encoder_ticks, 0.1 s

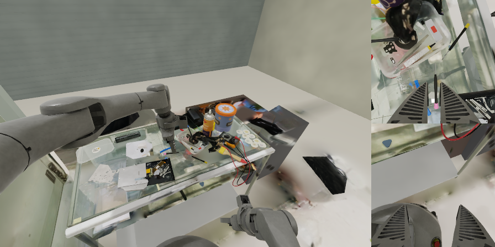R joints -75 0 0 -113 0 -69 0, 331 -226 -191, 33 0 -95, 0 -100 0, 119. L joints -20 21 84 -63 -7 47 -66, 599 83 33, 2 -13 -99, -99 -14 0, 28. Base. Camera 52 24 655, 78 0 -63, 0 -100 1
1199,2052,2045,767,2046,1264,2045,119,1823,2287,3005,1334,1973,2580,1293,28,0,0,2048

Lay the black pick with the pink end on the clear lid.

1199,2052,2045,767,2046,1264,2045,119,1823,2288,3005,1331,1971,2581,1294,29,0,0,2048
